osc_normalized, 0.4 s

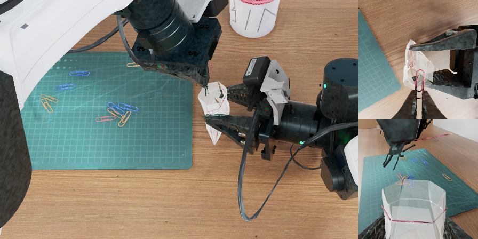R 369 -16 70, 32 93 -19, 94 -33 -2, 48. L 373 12 144, 0 -38 -93, -34 -87 35, 7. Camera -22 7 715, 50 5 -87, 4 -100 -3

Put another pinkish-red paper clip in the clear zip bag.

[0.000, 0.000, 0.000, 0.000, 0.000, 0.000, 0.08, 0.002, -0.005, 0.007, 0.001, -0.006, -0.004, 0.94]
